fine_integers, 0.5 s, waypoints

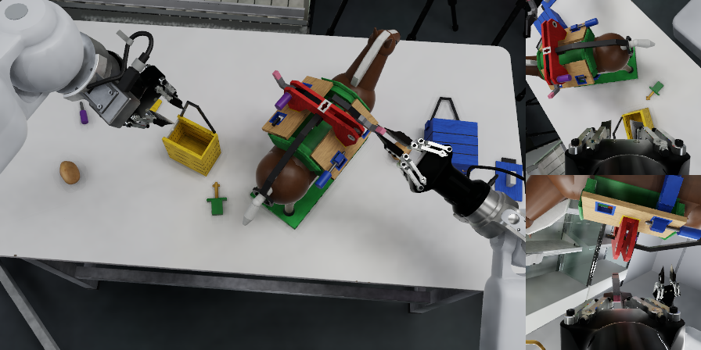R 552 -217 321, 52 82 22, -79 56 -24, 10. L 557 112 344, 20 -34 -92, -69 62 -38, 26. Camera 184 -41 1081, 35 1 -94, 4 -100 0
55167,-21660,32145,-8088,11087,6345,982,55686,11157,34411,-11979,27825,-6249,2648

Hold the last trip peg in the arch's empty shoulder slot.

55253,-21642,30746,-8072,11065,6326,0,55696,11164,34410,-11981,27823,-6249,2706
